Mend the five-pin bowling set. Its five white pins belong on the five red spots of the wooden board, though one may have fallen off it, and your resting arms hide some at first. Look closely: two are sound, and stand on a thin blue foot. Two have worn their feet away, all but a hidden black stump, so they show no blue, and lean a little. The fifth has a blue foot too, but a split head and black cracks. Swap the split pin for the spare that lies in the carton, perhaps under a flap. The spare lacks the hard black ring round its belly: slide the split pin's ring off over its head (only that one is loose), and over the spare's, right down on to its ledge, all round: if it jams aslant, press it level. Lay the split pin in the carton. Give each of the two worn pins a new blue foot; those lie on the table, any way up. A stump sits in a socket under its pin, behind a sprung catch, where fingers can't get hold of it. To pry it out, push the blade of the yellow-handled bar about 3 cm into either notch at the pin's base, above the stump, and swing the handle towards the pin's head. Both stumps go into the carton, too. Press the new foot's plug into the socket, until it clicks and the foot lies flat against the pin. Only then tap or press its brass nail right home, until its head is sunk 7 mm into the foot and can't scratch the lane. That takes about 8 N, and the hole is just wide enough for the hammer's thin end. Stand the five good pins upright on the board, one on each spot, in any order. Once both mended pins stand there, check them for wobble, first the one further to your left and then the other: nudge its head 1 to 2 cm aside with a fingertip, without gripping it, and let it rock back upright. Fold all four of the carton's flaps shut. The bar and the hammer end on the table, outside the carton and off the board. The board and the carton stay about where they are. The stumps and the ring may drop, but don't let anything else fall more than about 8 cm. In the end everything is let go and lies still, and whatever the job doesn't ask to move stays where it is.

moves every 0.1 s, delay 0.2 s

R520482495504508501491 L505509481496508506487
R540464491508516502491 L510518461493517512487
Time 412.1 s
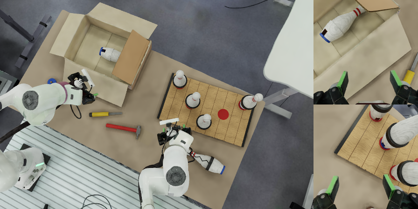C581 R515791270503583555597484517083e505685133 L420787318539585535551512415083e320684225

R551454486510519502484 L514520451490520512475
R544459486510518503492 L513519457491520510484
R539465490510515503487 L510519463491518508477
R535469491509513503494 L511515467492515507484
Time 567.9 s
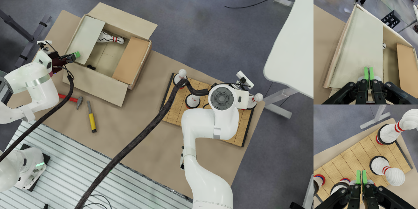C581 R570768300528594521558501418001e525693170 L401786358556558560579442481000e331685241

R503499500
hold
hold
hold
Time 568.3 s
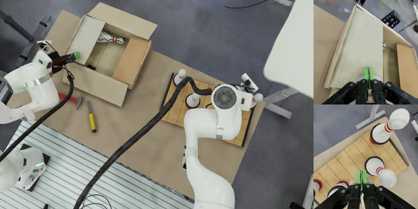C581 R572768299528594519555500416001e525694170 L401786358556558560579442481000e331685241

hold
hold
hold
hold
hold
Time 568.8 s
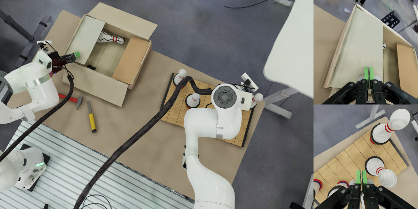C581 R572768299528594519555500416001e525694170 L401786358556558560579442481000e331685241

R503500497
R506500494
R508500492
R506500493
R505500492
R505500490
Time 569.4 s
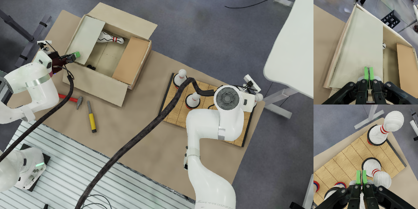C581 R575768297529594518554500416001e525693169 L401786358556558560579442481000e331685241

R506500489
R505500490
R503501494
R500500497
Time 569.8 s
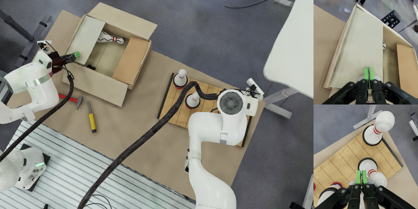C581 R577768293529594518554500416001e524692167 L401786358556558560579442481000e331685241

hold
hold
R496500505
R493500510
R492500512
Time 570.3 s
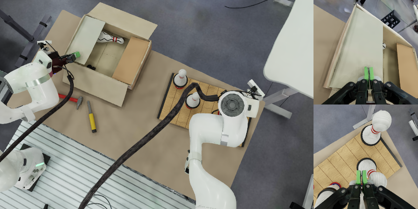C581 R577768293529594519555500416001e524692167 L401786358556558560579442481000e331685241

R497500506
R498500504
R497500505
R495500507
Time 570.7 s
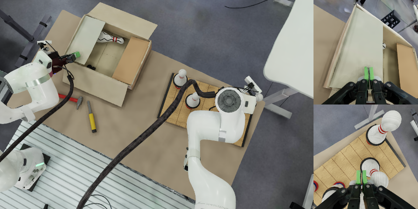C581 R575768296528594519555500416001e525693169 L401786358556558560579442481000e331685241

R496500507
R497499506
R497500505
R499500503
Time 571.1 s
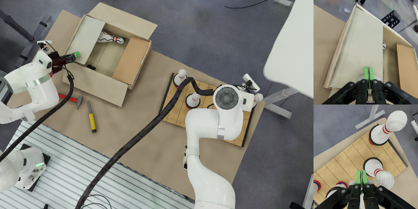C581 R573768299528594519555500416001e525694171 L401786358556558560579442481000e331685241

hold
hold
hold
hold
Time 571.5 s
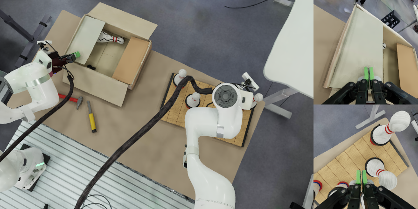C581 R573768300528594519555500416001e524693170 L401786358556558560579442481000e331685241

R484480499500498501499 L501484508
R467460497501496503499 L502467516499501499500
R446461486501492506499 L502473533496502497500
R440478478501490508499 L503493542492503495500
R439492478502489508499 L503507551491504495500
R440488479503488508499 L505502554493503496500
